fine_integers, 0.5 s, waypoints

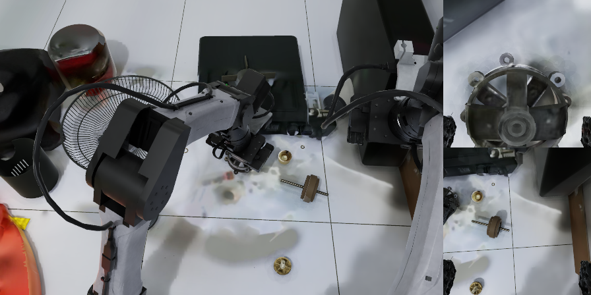R 279 -222 307, 48 0 -88, -1 -100 -1, 94. L 388 -5 31, 21 -13 -97, -46 -89 2, 93. Camera -96 -17 779, 55 7 -83, 12 -99 0
27944,-22203,30739,-30407,121,-7742,9400,38754,-492,3112,29594,-7201,3586,9278

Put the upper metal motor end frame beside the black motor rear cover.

27938,-22198,30746,-30405,118,-7743,9400,39236,-546,2888,29660,-7124,3833,9347
